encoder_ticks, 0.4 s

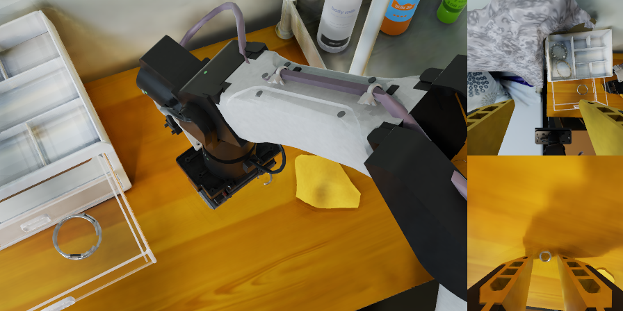R joints 25 108 66 -49 0 10, 289 -91 15, -1 0 -100, 26 -97 0, 33. L joints 12 78 99 -83 7 10, 282 268 310, 47 -2 -88, -1 -100 2, 94. Camera 68 1 743, 32 -14 -94, -39 -92 0
2338,3273,2799,1487,2050,2167,33,2184,2932,3170,1100,2130,2166,94

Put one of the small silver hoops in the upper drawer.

2339,3276,2787,1500,2055,2168,28,2184,2932,3170,1100,2130,2166,94
